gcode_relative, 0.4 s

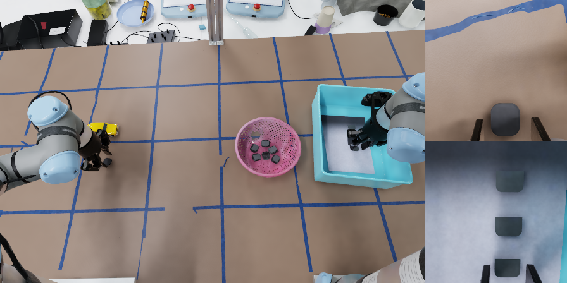R 493 -455 30, 0 0 -100, -10 -99 0, 34. L 477 384 26, 0 1 -100, 97 -23 0, 42. Camera 167 -10 806, 42 4 -91, -2 -100 -5

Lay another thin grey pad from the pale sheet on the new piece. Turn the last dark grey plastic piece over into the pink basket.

T1 G91 G1 X-0.2 Y-0.4 Z-4.1 A0.0 B0.0 C0.0 S33.9
T2 G91 G1 X0.0 Y3.0 Z-2.8 A-0.4 B0.0 C-0.4 S42.3
